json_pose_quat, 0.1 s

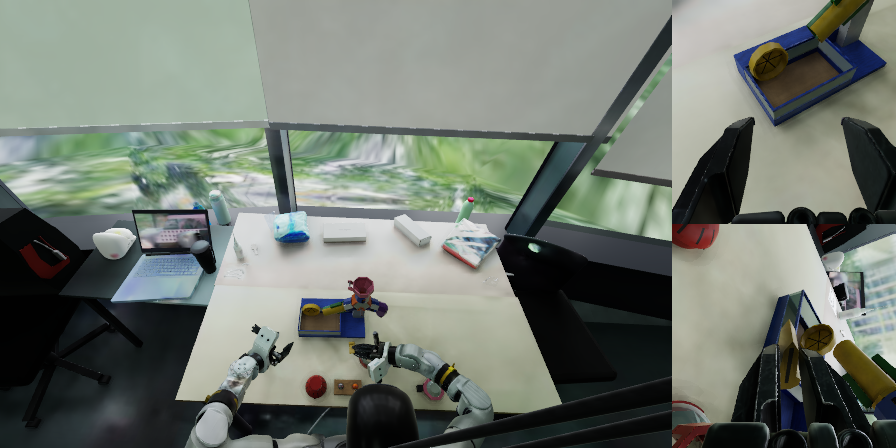R 296 24 99, 22 91 -35, 48 22 85, 10. L 288 233 161, 76 -43 -50, -50 -87 -1, 49. Camera -73 66 1016, 70 4 -71, 6 -100 0
{"right": {"position": [0.296, 0.024, 0.099], "rotation": [0.054, -0.269, -0.778, -0.566], "gripper": 0.010}, "left": {"position": [0.288, 0.233, 0.161], "rotation": [0.124, 0.836, -0.225, 0.486], "gripper": 0.049}}

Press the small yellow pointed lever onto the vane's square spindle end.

{"right": {"position": [0.291, 0.023, 0.108], "rotation": [0.081, -0.305, -0.721, -0.617], "gripper": 0.000}, "left": {"position": [0.287, 0.233, 0.161], "rotation": [0.125, 0.836, -0.225, 0.485], "gripper": 0.050}}
